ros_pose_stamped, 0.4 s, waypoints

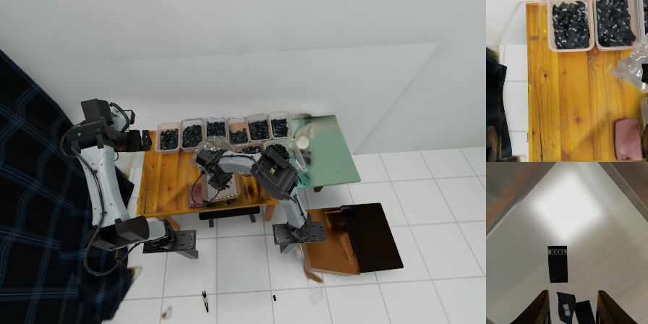R 235 50 497, 8 9 -99, 79 -61 0, 33. L 275 316 799, 51 3 -86, 2 -100 -3, 98. Camera -178 -47 1428, 49 -1 -87, -6 -100 -2
right_pose: {position: {x: 0.2348, y: 0.0504, z: 0.4967}, orientation: {x: -0.897, y: -0.439, z: -0.054, w: 0.024}}
right_gripper: {position: 0.0326}
left_pose: {position: {x: 0.2754, y: 0.3163, z: 0.7988}, orientation: {x: -0.964, y: -0.005, z: -0.264, w: 0.015}}
left_gripper: {position: 0.0982}

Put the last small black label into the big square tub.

right_pose: {position: {x: 0.2114, y: 0.0539, z: 0.6071}, orientation: {x: -0.792, y: -0.600, z: -0.104, w: 0.039}}
right_gripper: {position: 0.0336}
left_pose: {position: {x: 0.2754, y: 0.3161, z: 0.7990}, orientation: {x: -0.964, y: -0.005, z: -0.264, w: 0.015}}
